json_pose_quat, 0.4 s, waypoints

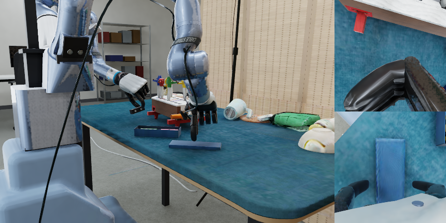R 303 -297 37, -19 17 -97, 69 72 -1, 69, tips -10 82 130, -22 138 146, -25 79 89, -39 79 74, -58 82 68. L 313 71 70, 19 -12 -97, 10 -98 14, 17, tips 2 98 117, 24 113 142, 24 77 86, 39 75 74, 56 75 66. Camera -234 -966 266, 54 82 -18, 84 -55 0
{"right": {"position": [0.303, -0.297, 0.037], "rotation": [0.123, -0.369, -0.920, -0.045], "gripper": 0.069, "thumb": [-0.010, 0.082, 0.130], "index": [-0.022, 0.138, 0.146], "middle": [-0.025, 0.079, 0.089], "ring": [-0.039, 0.079, 0.074], "little": [-0.058, 0.082, 0.068]}, "left": {"position": [0.313, 0.071, 0.070], "rotation": [0.067, 0.992, 0.058, 0.090], "gripper": 0.017, "thumb": [0.002, 0.098, 0.117], "index": [0.024, 0.113, 0.142], "middle": [0.024, 0.077, 0.086], "ring": [0.039, 0.075, 0.074], "little": [0.056, 0.075, 0.066]}}

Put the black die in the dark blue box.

{"right": {"gripper": 0.075, "thumb": [-0.009, 0.083, 0.130], "index": [-0.022, 0.137, 0.146]}, "left": {"position": [0.289, -0.034, 0.080], "rotation": [0.081, 0.972, -0.163, 0.147], "gripper": 0.000}}
